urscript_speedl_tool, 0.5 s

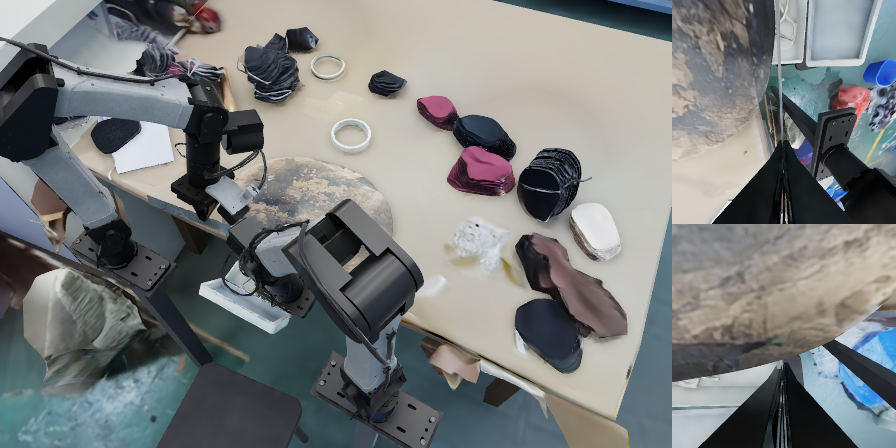R -80 880 379, 11 98 14, 86 -2 -51, 3. L -257 789 520, -18 96 -23, -49 -29 -82, 2. Camera 869, 0 85 53, 100 1 0

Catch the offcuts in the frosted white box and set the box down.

speedl(in_tool([0.000, 0.000, 0.000, 0.00, 0.00, 0.00]), a=5) # right
rq_move(255) # right
speedl(in_tool([0.003, -0.016, -0.009, 0.08, -0.05, -0.04]), a=5) # left
rq_move(255) # left
